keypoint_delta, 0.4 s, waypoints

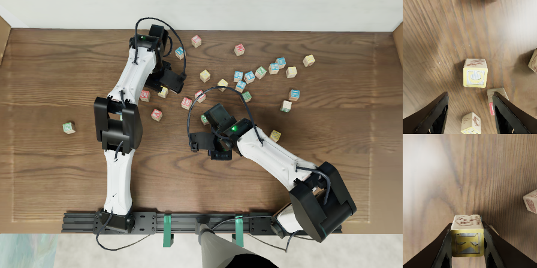R 47 843 212, -27 96 6, 1 -6 100, 30. L -141 844 451, -1 100 7, -36 6 -93, 49. Camera 909, 1 95 30, 100 -1 0

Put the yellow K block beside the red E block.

R500501499498499512497500488 L502503500499499492506501499
